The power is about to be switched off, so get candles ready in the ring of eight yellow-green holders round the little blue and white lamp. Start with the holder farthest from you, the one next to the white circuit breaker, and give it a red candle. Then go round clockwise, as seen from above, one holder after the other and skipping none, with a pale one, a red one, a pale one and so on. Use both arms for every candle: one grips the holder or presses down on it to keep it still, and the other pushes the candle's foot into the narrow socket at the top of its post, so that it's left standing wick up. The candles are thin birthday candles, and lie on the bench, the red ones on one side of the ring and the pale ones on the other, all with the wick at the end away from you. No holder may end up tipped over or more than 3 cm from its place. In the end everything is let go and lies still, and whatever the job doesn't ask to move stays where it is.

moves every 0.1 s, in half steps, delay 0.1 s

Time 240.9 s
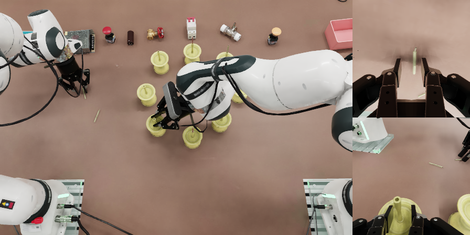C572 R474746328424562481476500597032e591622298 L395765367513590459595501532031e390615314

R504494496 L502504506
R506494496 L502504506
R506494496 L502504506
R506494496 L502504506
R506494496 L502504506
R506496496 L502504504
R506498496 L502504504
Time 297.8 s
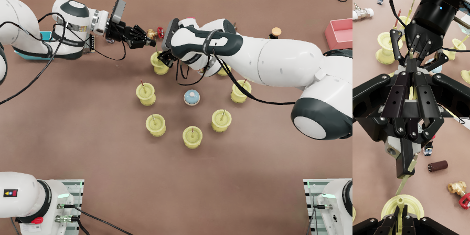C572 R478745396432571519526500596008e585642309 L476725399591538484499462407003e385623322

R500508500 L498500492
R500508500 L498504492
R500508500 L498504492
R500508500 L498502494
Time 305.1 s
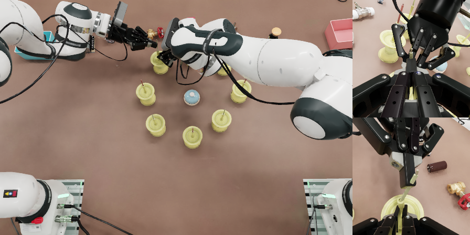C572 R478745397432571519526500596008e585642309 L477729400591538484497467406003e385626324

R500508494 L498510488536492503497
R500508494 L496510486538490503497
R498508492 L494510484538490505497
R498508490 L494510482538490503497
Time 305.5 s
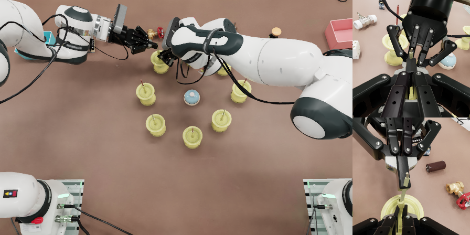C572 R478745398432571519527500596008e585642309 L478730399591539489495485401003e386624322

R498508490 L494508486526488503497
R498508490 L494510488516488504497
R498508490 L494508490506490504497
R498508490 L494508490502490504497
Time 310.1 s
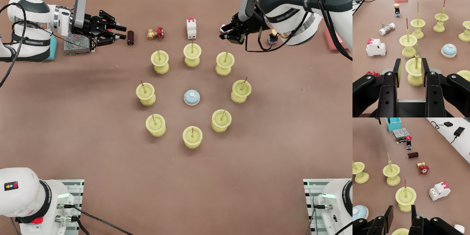C572 R541710398433572520527499596032e620602292 L451710401592540502501502400031e377608306

R651494458 L488490482494504502500
R621494461 L488490484494504504500
R597494462 L492492490
R565490466 L496494494
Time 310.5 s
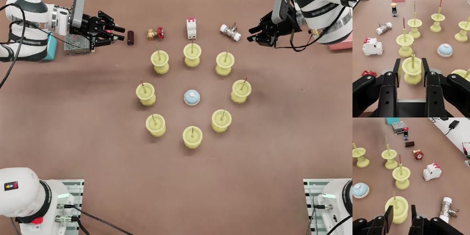C572 R564713397433572519527500596032e628599289 L450709399591541499499499400031e377608306

R545486467
R525480471 L502502498
R513476470 L504504500
R509472472 L504504502
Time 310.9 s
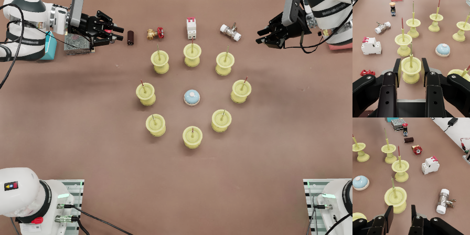C572 R570715396433572519527500596032e630599289 L449708398591541499499498400031e377607305

R509472472 L504504502
R509472472 L502502504
R509474472 L502502504
R509474474 L500502504
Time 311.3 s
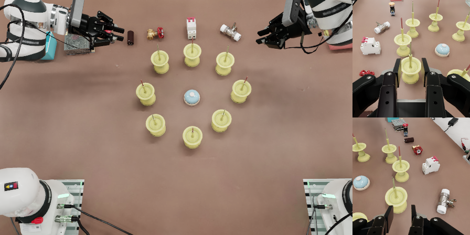C572 R571714395433572519527500596032e631598288 L450708398591541498499498400031e377607305

R506476482 L500502504
R504482490 L500502504
R502492498 L500502504
L502502504
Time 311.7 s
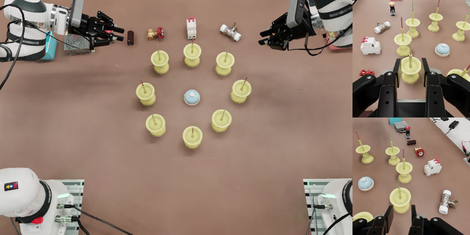C572 R571711392432571519526500596032e633597285 L449708398591542498499498400031e377607305

R498506504 L502502504
R498508506 L502502504
R496508506 L500502504
R496508506 L500502504
R496506506 L500502504
R498506506 L500502504
R498506506 L500502504
R498506508 L500502504
R498504508 L500502504
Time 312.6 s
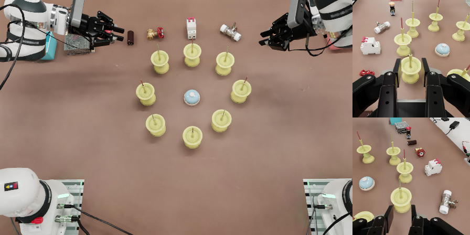C572 R572711392432571519526500597032e633597284 L449708398591542498499498400031e377607305

R498502508 L502502504
R498498508
R500498506
R500498504
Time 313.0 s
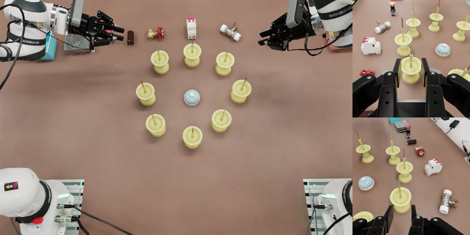C572 R571711392432571519526500596032e633597285 L449709399591542498499498400031e377607305

hold
hold
hold
hold
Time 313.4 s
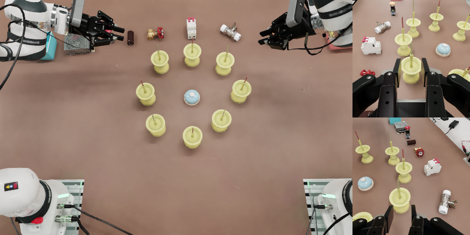C572 R571711393432571519527500596032e633597285 L450709399591542498499498400031e377607305

hold
hold
hold
hold
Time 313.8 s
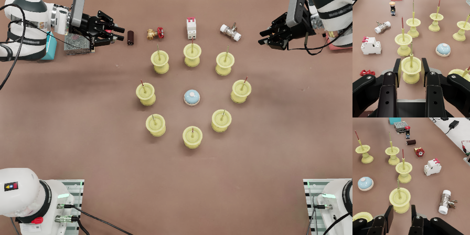C572 R571711393432571519527500596032e633597285 L450709399591542498499498400031e377607305

hold
hold
hold
hold
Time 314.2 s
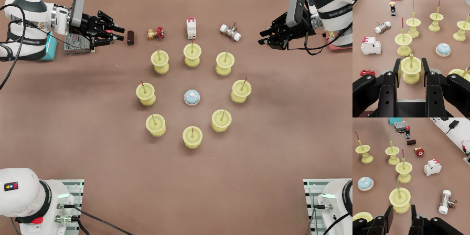C572 R571711393432571519527500596032e633597285 L450709399591542498499498400031e377607305

hold
hold
hold
hold
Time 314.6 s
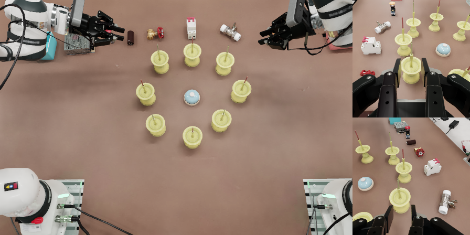C572 R571711393432571519527500596032e633597285 L450709399591542498499498400031e377607305

done
